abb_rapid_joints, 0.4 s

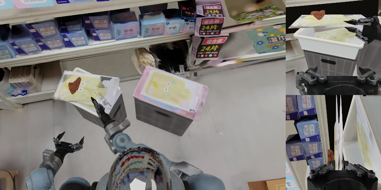R joints -47 88 -32 93 104 28 11, 473 258 586, 81 57 -11, -15 3 -99, 18. L joints 108 -79 -73 -135 -16 34 42, 293 339 562, 78 -21 -60, -24 -97 2, 104. Camera 26 -8 1676, 40 0 -92, -1 -100 0
T_ROB_R: MoveAbsJ [-46.7,87.9,-31.5,93.5,103.8,27.9,11.3], vmax, fine, tool0;
T_ROB_R: g_MoveTo 17.8;
T_ROB_L: MoveAbsJ [108.3,-79.5,-73.3,-134.7,-15.6,34.3,42.5], vmax, fine, tool0;
T_ROB_L: g_MoveTo 103.6;

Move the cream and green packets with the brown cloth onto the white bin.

T_ROB_R: MoveAbsJ [-46.7,88.2,-30.9,93.6,105.7,27.8,13.3], vmax, fine, tool0;
T_ROB_R: g_MoveTo 0.0;
